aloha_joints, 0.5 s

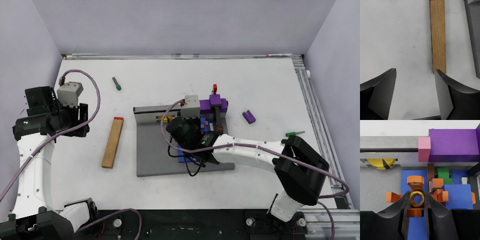R joints 58 95 59 -6 46 32, 312 -17 132, 88 6 -47, 7 -100 0, 19. L joints 13 64 62 -52 15 19, 268 339 201, 63 -11 -77, -18 -98 0, 56. Camera -168 9 954, 52 0 -86, -1 -100 0
[0.234, 1.109, 1.087, -0.901, 0.264, 0.334, 0.63, 1.015, 1.663, 1.036, -0.106, 0.795, 0.562, 0.22]

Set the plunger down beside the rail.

[0.099, 1.333, 1.199, -0.788, 0.098, 0.116, 0.53, 1.015, 1.663, 1.036, -0.106, 0.795, 0.562, 0.33]
